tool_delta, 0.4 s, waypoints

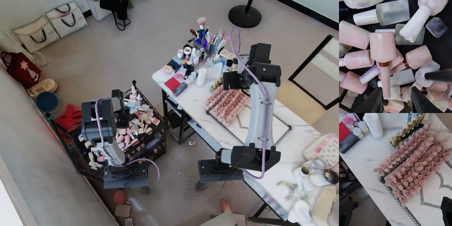R 268 644 473, -3 86 52, 100 0 5, 90. L -252 969 428, 1 100 3, 3 -3 100, 29. Camera 1067, -1 89 46, 100 1 0

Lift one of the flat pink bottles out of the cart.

L499490502505499499499
